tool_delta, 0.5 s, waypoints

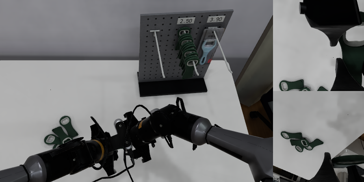R -25 662 234, -46 88 6, 38 26 -89, 58. L -69 673 223, 23 89 39, 39 28 -88, 29. Camera 844, 1 84 54, 100 -1 0

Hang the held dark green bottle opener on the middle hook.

R500496500502500501474 L500501500500500501493
